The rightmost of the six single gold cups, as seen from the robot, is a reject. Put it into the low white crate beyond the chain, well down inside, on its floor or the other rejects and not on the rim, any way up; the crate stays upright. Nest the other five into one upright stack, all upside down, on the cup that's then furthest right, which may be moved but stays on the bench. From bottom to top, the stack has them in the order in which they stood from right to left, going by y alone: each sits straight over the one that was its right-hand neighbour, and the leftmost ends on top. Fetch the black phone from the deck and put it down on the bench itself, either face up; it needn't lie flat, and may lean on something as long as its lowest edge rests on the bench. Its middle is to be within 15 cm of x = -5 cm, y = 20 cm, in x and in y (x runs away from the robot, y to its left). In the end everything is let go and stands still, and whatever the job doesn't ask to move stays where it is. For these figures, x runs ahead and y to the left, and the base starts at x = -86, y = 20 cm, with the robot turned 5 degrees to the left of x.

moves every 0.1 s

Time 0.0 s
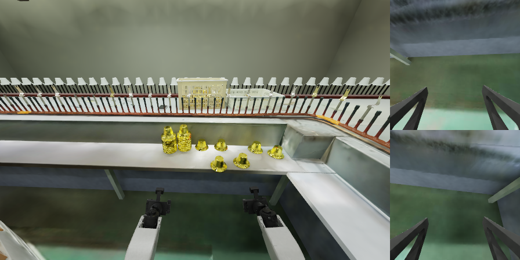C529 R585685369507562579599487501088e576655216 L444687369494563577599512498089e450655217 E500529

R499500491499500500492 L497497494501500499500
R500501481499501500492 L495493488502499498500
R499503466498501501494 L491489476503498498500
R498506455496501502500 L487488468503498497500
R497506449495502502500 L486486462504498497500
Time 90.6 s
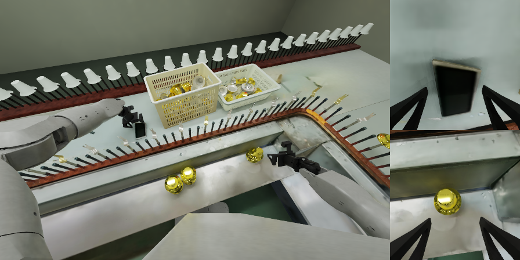C558 R621682320488577563598501518079e656599189 L393684375515599504595484527089e384575279 E500558

L502510498e503512497
L506507499
L508505499
L510501502500501501500
L511501502e503505500
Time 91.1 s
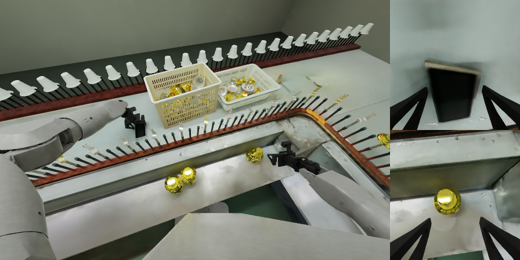C558 R621682320488577563598501518079e656599189 L396687375514599504595486527089e386578280 E500558

L510501502500502502500e503506500
L508503500499502503500
L506506497497503507500
L506507497497502508500
L507507498498502507500
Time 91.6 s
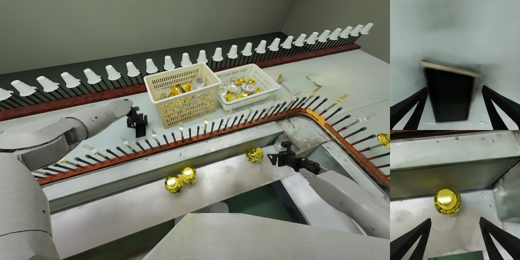C558 R621682320488577563598501518079e656599189 L398688375504600501597496524089e388580281 E500558

L507504501499501506500e506512499
L504501501499500504500e504511497
L503505496
L499506493
L499504495
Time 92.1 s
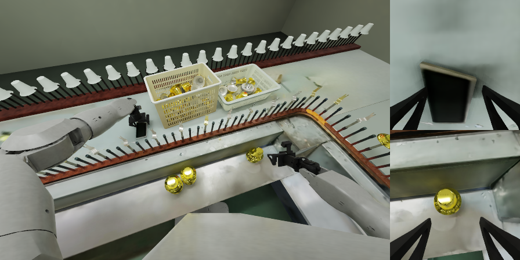C558 R621682320488577563598501518079e656599189 L399687377499600501597501523089e390582281 E500558

L499504495
L499504495
L499504495
L499503495
L499503496
L500503496
L500503496
L500503496
L500503496
L500503496
L500503496
L500503496
L500503496
L500501497498501504500
L500498497498502507500
L501499498498502509500
L505498502498501508500
L506497505499500505500e508510502
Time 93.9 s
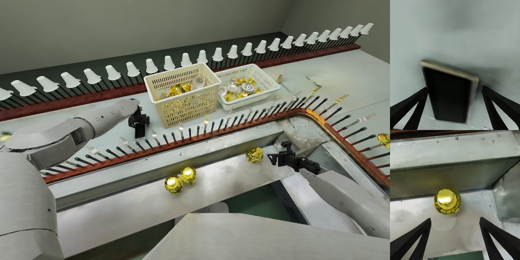C558 R621682320488577563598501518079e656599189 L398688375487599496597514522089e391582282 E500558

L507498505e506511499
L505502501
hold
hold
hold
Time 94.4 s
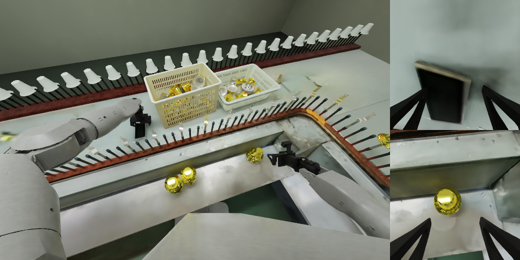C558 R621682320488577563598501518079e656599189 L400688376487599497597513522089e393584283 E500558

hold
L498499500
L495499499500500501500
L491499498
L488499498
L486499497
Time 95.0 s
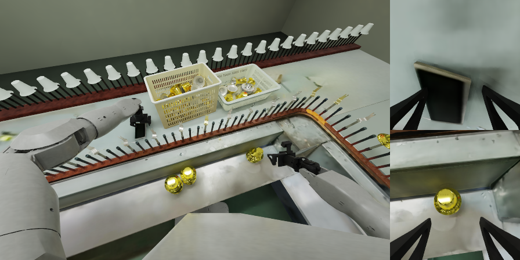C558 R621682320488577563598501518079e656599189 L400688376488599497597512521089e392584283 E500558

L483498497
L481498496
L480498496
L479499496500498502500
L479499496501498500500
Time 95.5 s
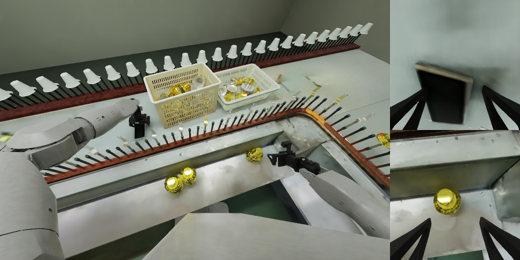C558 R621682320488577563598501518079e656599189 L398688375490600497597510521089e391582282 E500558

L480500495501498497500
L484502495501498495500
L491502497502498493500
L495504497502499493500
L497505496501499495500
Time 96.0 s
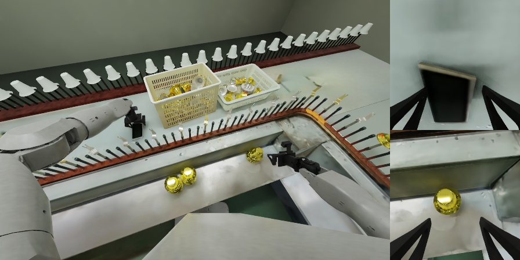C558 R621682320488577563598501518079e656599189 L392687375499600500597501524089e388580281 E500558

L498506495
L498507493
L498507493
L498507493
L498507493
L499507493
L499507493
L499507493
L498507493
L498507493
L499507493
L499507493
L500501497
L500495501
L500492501
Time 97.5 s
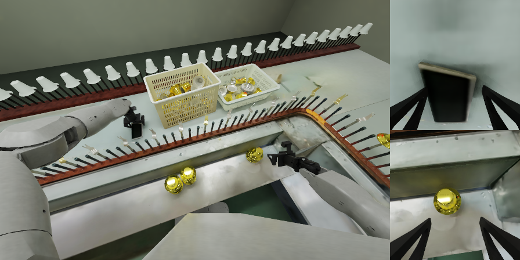C558 R621682320488577563598501518079e656599189 L391687375498600500597502525089e388578281 E500558

L501488502
L503488500500500501500
L505489498500500501500
L504490495500501503500
L504490493500501505500e490505487
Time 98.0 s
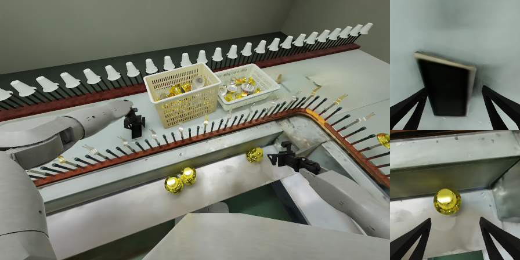C558 R621682320488577563598501518079e656599189 L393686371494600497597507523089e386577280 E500558

L505491493500501505500e491510485
L505497489500500504500
L501506484498501505500
L500505490499500504500
L502499501e501512493
